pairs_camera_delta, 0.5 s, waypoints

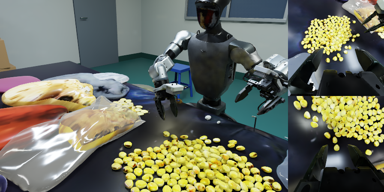R 91 72 750, 24 96 -14, -84 13 -53, 51. L 326 30 644, -76 65 -3, -37 -40 84, 82. Camera 438, 0 -92 -38

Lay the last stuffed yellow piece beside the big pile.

R: position x=+4 y=-5 z=-3 rotation rx=+0.0 ry=+0.0 rz=-0.5 grip=+2 | L: position x=+0 y=+0 z=+0
